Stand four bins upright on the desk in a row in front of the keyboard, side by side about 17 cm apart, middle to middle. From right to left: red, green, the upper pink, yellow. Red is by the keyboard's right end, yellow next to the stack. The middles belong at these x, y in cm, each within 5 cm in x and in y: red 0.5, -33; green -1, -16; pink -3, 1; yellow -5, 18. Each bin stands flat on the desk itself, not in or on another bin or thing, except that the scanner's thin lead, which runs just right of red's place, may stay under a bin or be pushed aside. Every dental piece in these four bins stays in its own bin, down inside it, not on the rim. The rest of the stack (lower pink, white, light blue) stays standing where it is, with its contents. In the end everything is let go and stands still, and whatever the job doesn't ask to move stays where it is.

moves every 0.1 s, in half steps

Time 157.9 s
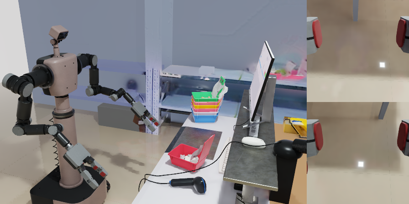C520 R421762620568569476467499406105e293695661 L506761805568569475467498406105e381693855 E500532

R504496505504502501500 L496492508499498503500 B500500502
R503492508507506502505 L486490513499498504500
R512480521513512502500 L479470531497496510500
R517472532520516502500e533502480 L471456544496492514500
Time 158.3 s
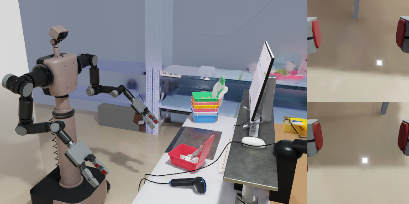C520 R423759624565572477461507408106e298696663 L504755809565572476471494405106e383693858 E500532

R530460545528520501500e552500480 L464434561493488517500
R534454550530522502500 L457420572491486522500
R541448558534526501500 L456410581491486522500
R540448560537526502500 L457406585491484522500
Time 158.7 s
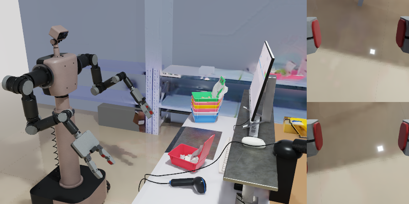C520 R430750635561578484446526420106e314694664 L494739825555580477484483403106e390689864 E500532

R541446562537526502500 L458406587491484522500
R542446561537528502500 L460404586491484522500
R541448562537528502500 L460404586491482522500e582438510
R541448562537526502500 L460402586489482523500e585426507
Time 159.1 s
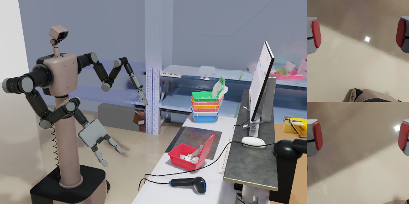C520 R438739649557582495431544443106e332687671 L485719843543587476500474403106e406677869 E500532

R541450562537526504500e564462495 L461402583489482523500
R538450561537528504500e556462485 L460402586489482523500
R538450555535526503500 L460404586489484523500
R540452560537526502500 L460404586490484525500
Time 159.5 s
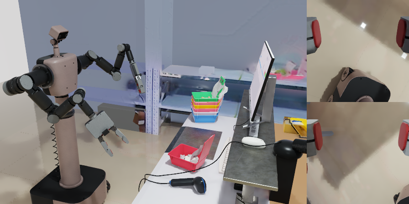C520 R447728662555583507421554472106e345678671 L475698861530592473518467407106e419656875 E500532

R539452563537528504500 L459408584491482524500
R538452561537528504500e533466493 L459412584491482522500
R537452559537526502500e526474483 L465426569491486518500
R535456551533524503500 L469440557493488515500e475414568
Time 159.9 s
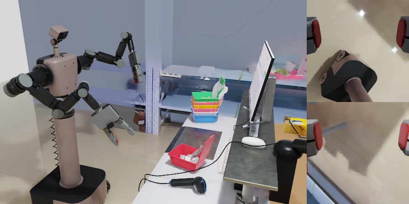C520 R454718675555582519417555503106e352671672 L468681876519593469534464413106e421635887 E500532

R528464545528522503500 L478462541498494511500e472438559
R525470540524518502500e510488492 L483480531501496508500
R515482526517512500500e504500475 L491494516
R508492510509506501500 L496500506
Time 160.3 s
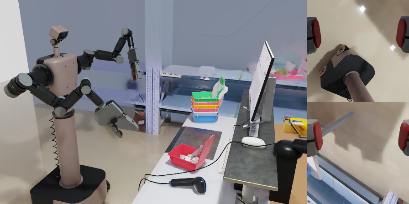C520 R460712684556579526417553520106e355667672 L465676881517593468538464415106e417627894 E500532

R503498501504504501500 L496504501e487496517
L498506501e487496517
R497504497 L494508508
R499504496 L496506506
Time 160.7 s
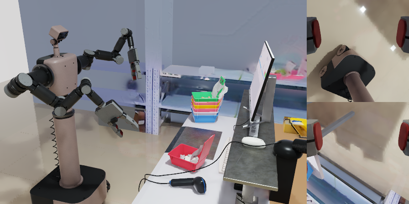C520 R460711685556578526418552521106e356667671 L465676882517594469538465415106e416626896 E500532

R499506496
hold
hold
hold
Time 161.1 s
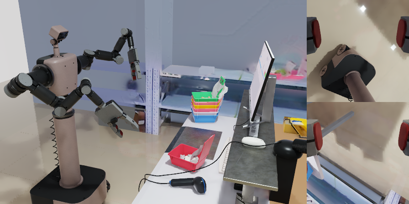C520 R460712685556578526417552522106e355667671 L464676882516594469538465414106e415626896 E500532

hold
hold
R500486500e502484499 L500486500e500484500
R500472500e502470499 L500472500e500470500
R500462500e502464499 L501462497e500460500
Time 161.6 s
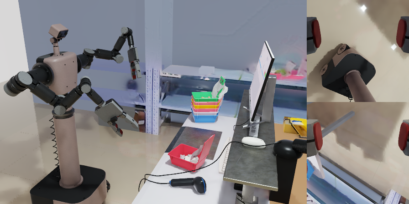C520 R460710684556578526417552522106e355665671 L464674882516594469538465414106e415624896 E500532

R500464500e499464498 L502464499e500462500
R500464500e500460500 L500464500e500460500
R500466500e500462500 L500464500e500462500
R500464500e497460499 L500464500e500464500
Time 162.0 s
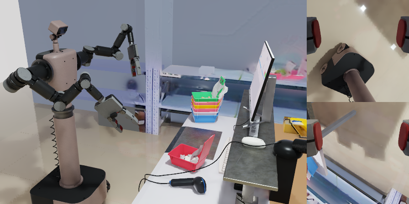C520 R460701685556578526418552522106e356658671 L464666882516594469538465414106e415616897 E500532

R498464501e497458499 L500464500e500462500
R500464500e500460500 L500464500e500462500
R500464500e502462499 L500464500e502462499
R502466499e497462499 L500464500e500464500
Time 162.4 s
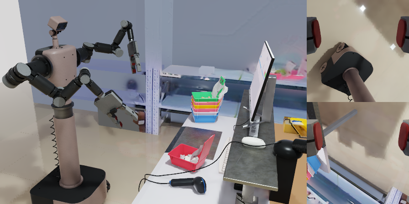C520 R460694684557578526418552522106e356651672 L464659882516594469538465414106e415609897 E500532

R500464500e497458499 L500462500e500460500
R500466500e499462498 L500466500e500464500
R500480500e497476497 L502482499e500480500
R498492501e497486499 L500492500e500490500
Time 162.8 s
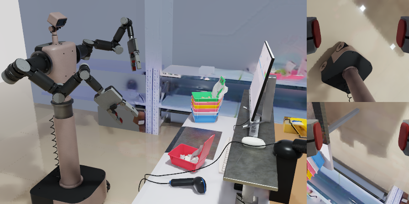C520 R460689684557578526418552522106e356645672 L464654882516594469538465414106e415604897 E500532

Re497496499 Le502498499
Re497494499 Le502498499
Re499494498 Le500498500
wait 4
B505501497
B510501494
B515502492
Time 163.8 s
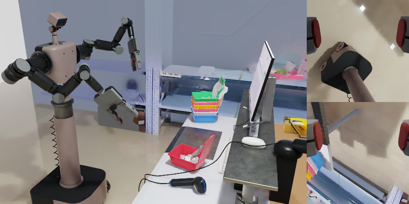C520 R460689684557578526418552523106e356645671 L465654881516594469538465414106e416604896 E500532

B518503491
B519503490
B519503489
B519503489
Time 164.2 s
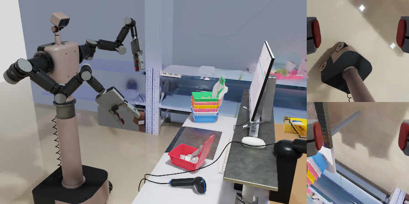C520 R464689680557578525418552524106e359645670 L473654877515594468536465414106e424604893 E500532

B519503489
B519503490
B519503490
B519503490
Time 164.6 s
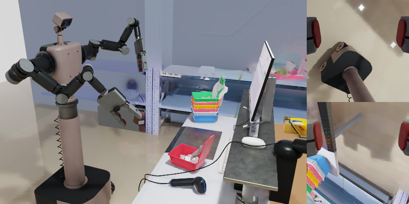C520 R466689677558578524419552526106e362645668 L479654874515594468535465413106e430604891 E500532

B519503490
B519503489
B519503489
B519503489
